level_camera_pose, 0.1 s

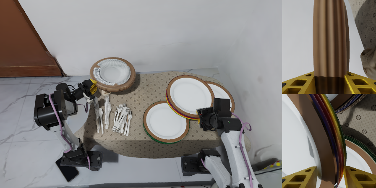R 316 810 355, -16 84 52, 18 54 -82, 32. L -242 826 553, 75 8 65, -4 100 -7, 29. Camera 965, 2 86 51, 100 -2 0
R579703339484584552518554418032 L440707388575508565496600493029

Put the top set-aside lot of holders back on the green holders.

R570706330474587542537549421000 L440707388575508565496600493000
